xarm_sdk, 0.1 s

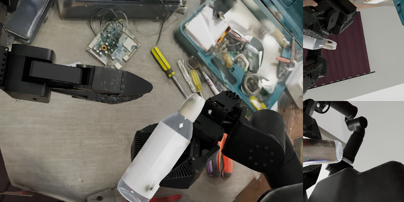R 178 3 292, -39 85 35, -68 -53 51, 47. L 272 22 343, -19 -96 18, -16 21 96, 49. Camera 149 213 733, 25 -44 -86, -11 -90 43
right.set_servo_cartesian([178.0, 2.9, 291.7, 55.0, 51.8, 176.0])
right.set_gripper_position(423)
left.set_servo_cartesian([272.2, 22.3, 343.2, 79.4, -11.4, -9.1])
left.set_gripper_position(442)

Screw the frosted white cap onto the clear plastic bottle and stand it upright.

right.set_servo_cartesian([201.0, -17.7, 247.8, 71.5, 60.5, 187.3])
right.set_gripper_position(26)
left.set_servo_cartesian([278.8, 45.2, 344.3, 85.2, -13.6, -8.9])
left.set_gripper_position(454)
